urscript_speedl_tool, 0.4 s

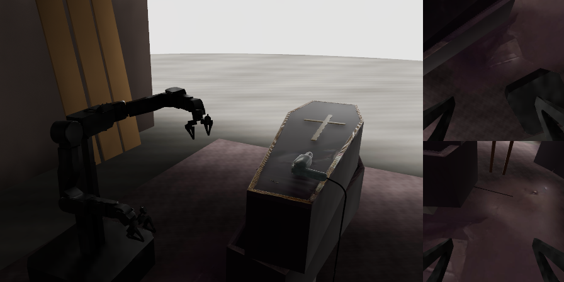R -306 1044 1534, 75 52 -40, -39 -13 -91, 99. L -59 672 1932, 16 97 -20, -80 1 -61, 100. Base. Camera 774, 0 34 94, 100 0 0

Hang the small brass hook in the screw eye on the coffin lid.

speedl(in_tool([0.000, 0.000, 0.000, 0.00, 0.00, 0.00]), a=5) # right
rq_move(3) # right
speedl(in_tool([0.000, 0.000, 0.000, 0.00, 0.00, 0.00]), a=5) # left
rq_move(3) # left
set_base([0.049, -0.002, -0.021])
